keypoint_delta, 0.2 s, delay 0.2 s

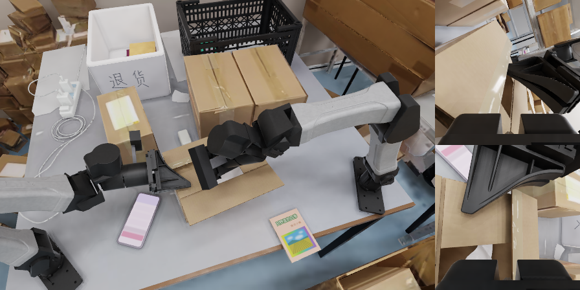R -7 580 379, -63 72 29, -33 -59 74, 0. L -81 583 293, 95 17 25, 24 -92 -30, 0. Camera 766, 0 81 58, 100 0 0

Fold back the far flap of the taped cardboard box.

R484459537500500500500500500 L499507499499506504498506503
